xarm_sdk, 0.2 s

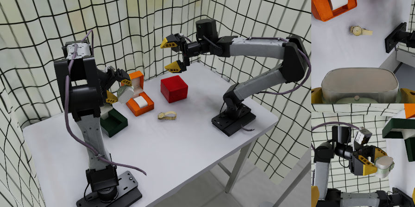R 236 -106 281, 41 89 -19, -9 -17 -98, 93. L 241 96 199, -31 -66 -68, -21 -65 73, 75. Camera -374 388 750, 59 -43 -68, -59 -81 0
right.set_servo_cartesian([235.7, -106.1, 281.5, -100.8, 0.7, -24.8])
right.set_gripper_position(837)
left.set_servo_cartesian([241.1, 95.6, 199.4, 133.0, 3.5, -22.0])
left.set_gripper_position(679)

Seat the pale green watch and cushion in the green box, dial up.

right.set_servo_cartesian([236.7, -105.6, 283.7, -100.5, 0.4, -24.8])
right.set_gripper_position(850)
left.set_servo_cartesian([249.4, 105.2, 187.8, 142.6, 0.1, -32.2])
left.set_gripper_position(619)
